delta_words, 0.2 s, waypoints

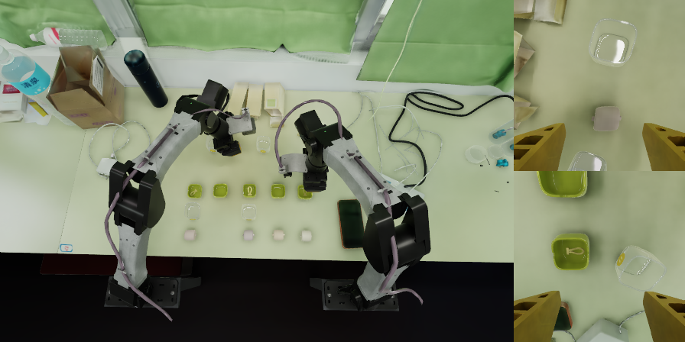R 153 812 267, 2 100 0, 1 0 100, 68. L -76 824 389, 42 90 10, 18 2 -98, 63. Camera 903, -1 95 32, 100 1 0

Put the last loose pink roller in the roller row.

R up 5 away 8 tipaway 1 tipleft 1 close 1 L left 2 up 1 near 3 tipaway 0 open 1
